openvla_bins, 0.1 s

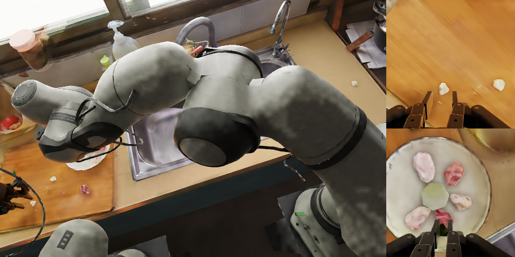R -354 52 850, 7 37 93, 21 -91 35, 14. L -572 247 799, 13 44 89, 60 -75 28, 33. Camera 807, -12 -44 -89

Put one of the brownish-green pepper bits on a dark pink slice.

127 128 129 128 128 128 0 128 128 130 128 129 129 94
